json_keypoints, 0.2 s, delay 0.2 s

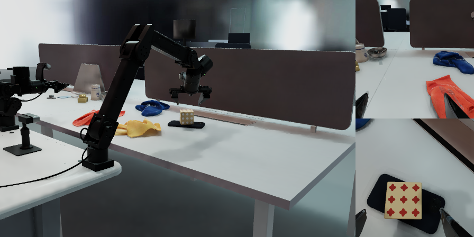R 515 -235 104, 43 47 -77, 72 -69 -1, 87. L 246 294 162, 100 -1 -1, -1 -100 1, 88. Camera -553 -1076 373, 74 63 -24, 64 -76 0
{"right": {"points": [463.4, -291.3, 196.1, 476.5, -198.3, 104.3, 554.0, -272.0, 103.0]}, "left": {"points": [126.2, 295.3, 164.1, 245.7, 240.6, 163.0, 246.6, 348.2, 162.0]}}

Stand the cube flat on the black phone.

{"right": {"points": [454.8, -297.1, 205.9, 465.8, -204.2, 113.5, 543.9, -278.2, 111.2]}, "left": {"points": [126.2, 295.3, 164.1, 245.7, 240.6, 163.1, 246.6, 348.2, 162.1]}}
